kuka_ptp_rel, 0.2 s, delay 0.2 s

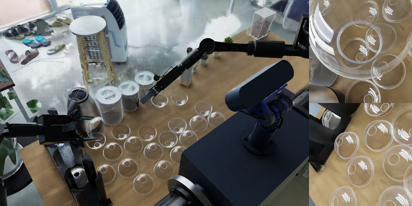R joints -8 43 -86 125 44 -7, 519 -54 269, 23 76 -61, 52 -62 -58, 83. L joints 4 40 -63 38 -80 -59, 505 199 289, -4 -80 -60, -80 38 -46, 75. Camera -120 393 1114, 53 -42 -74, -62 -79 0

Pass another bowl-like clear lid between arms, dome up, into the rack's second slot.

R: PTP_REL {A1 0.86, A2 0.53, A3 0.46, A4 -3.70, A5 1.28, A6 -0.05}
R: GRIP(84.0)
L: PTP_REL {A1 -2.03, A2 0.02, A3 -0.73, A4 3.42, A5 -1.03, A6 1.38}
L: GRIP(74.0)
